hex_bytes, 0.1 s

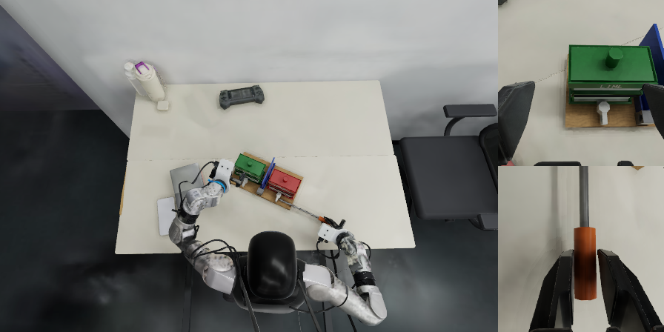R 294 1065 158, -31 68 67, 37 -56 74, 16. L -61 917 322, 35 61 71, 90 -1 -43, 79. Camera 1104, 0 94 34, 100 1 0

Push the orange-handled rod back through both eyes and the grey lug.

81C7FB814800800800FFF8007FB7FF800800800008
